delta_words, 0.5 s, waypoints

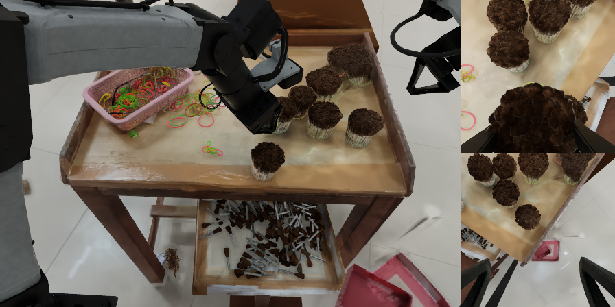R 315 342 414, -18 92 34, 84 -4 54, 98. L 45 445 422, 38 89 24, 55 -1 -84, 50. Camera 554, -3 79 61, 100 3 0

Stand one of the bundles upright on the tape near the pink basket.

R left 52 down 118 away 53 tipnear 4 ccw 44 tipright 3 L left 165 down 1 near 25 tipaway 2 ccw 11 tipright 2 close 17
